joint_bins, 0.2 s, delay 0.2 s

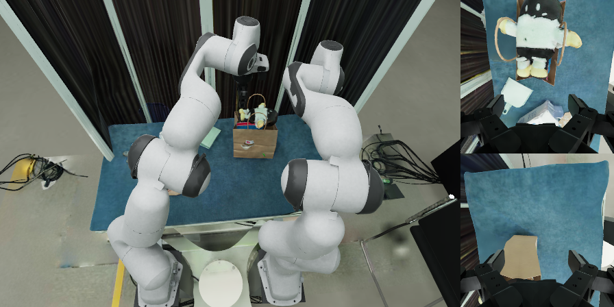R joints -22 -4 10 -113 1 109 33, 527 -360 361, 0 0 -100, -100 1 0, 85. L joints -49 24 25 -71 -9 93 17, 576 -93 409, 0 1 -100, -100 -4 0, 85. Camera -191 -11 1220, 52 -3 -85, -3 -100 2

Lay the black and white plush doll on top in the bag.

128 128 128 128 128 128 128 254 128 128 127 128 128 128 128 255
